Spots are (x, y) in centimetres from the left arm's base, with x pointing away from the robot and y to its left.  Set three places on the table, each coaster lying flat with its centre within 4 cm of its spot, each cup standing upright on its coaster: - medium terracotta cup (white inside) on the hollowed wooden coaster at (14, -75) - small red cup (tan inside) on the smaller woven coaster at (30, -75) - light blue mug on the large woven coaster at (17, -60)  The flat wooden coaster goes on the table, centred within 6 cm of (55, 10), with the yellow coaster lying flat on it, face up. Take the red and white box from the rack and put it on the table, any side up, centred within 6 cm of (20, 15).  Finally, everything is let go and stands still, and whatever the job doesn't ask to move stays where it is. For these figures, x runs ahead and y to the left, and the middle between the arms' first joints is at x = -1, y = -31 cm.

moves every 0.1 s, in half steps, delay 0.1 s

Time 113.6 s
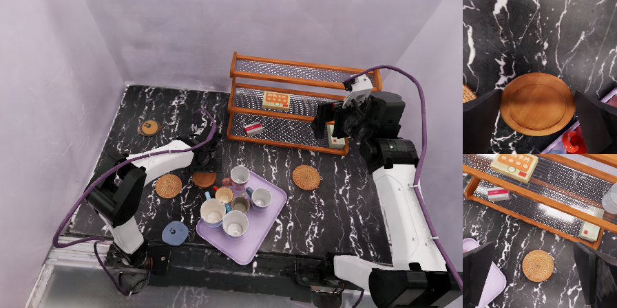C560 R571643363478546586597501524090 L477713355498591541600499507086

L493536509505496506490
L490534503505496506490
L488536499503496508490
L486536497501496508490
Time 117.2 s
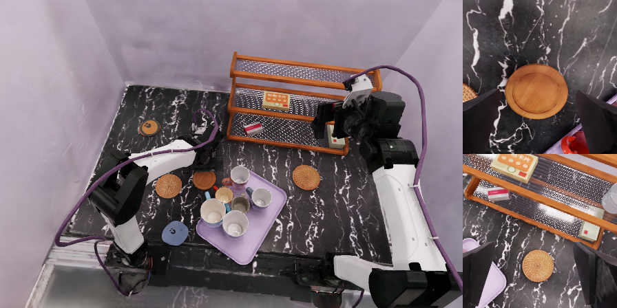C560 R572643363479547586597501524090 L476711356494590543600502509089

R505592508482506498500 L417460471502498500500
R503586510482506498500 L417462467
R501588512482506498488 L417464463
R499588512484506497488 L416472459496504504500
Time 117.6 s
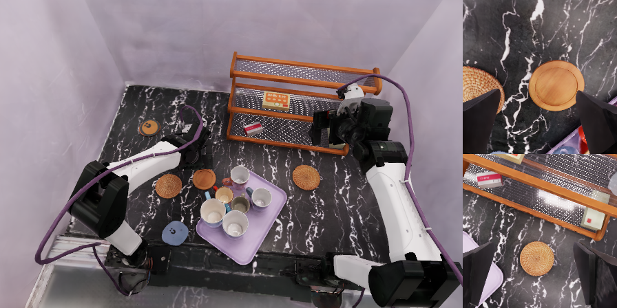C560 R573655363482555582598502520089 L467704355495588547599499513089

R499594510482508498491 L410476454495504506500
R499570508486506499500 L432486460492504505500
R499568508488506499500 L434484462494506505500
R499570510488508499500 L430486460492506505500
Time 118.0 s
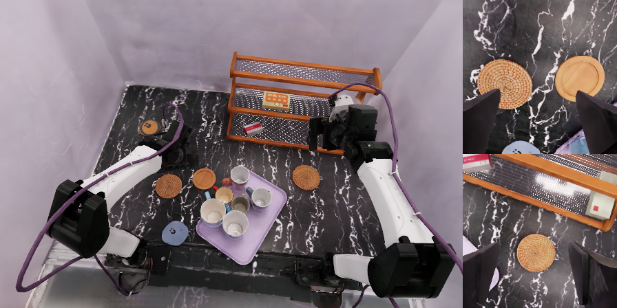C560 R574667364486562577598502517079 L456698352494587549599499515089

R499588508484508499500 L416482453492504505500
R497574506486506499500 L434486460492504503500
R499576506486506499500 L438484459494506503500
R499572508490506499500 L436488457492508503500
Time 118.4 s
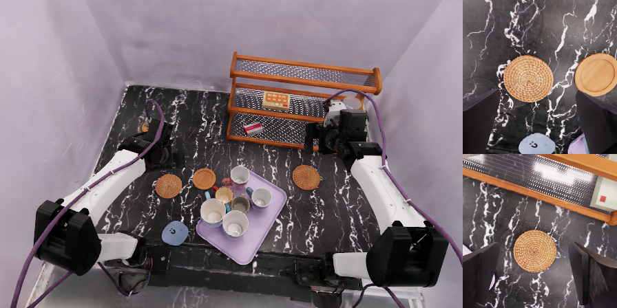C560 R575678365489568572599501514079 L445692350492586550599499517089

R499586510488508499500 L422486453490506503500
R496574504488506501500 L438490459492506503500
R496576504486506501500 L444488459492508503500
R497572506488508499500 L444488459492510503500
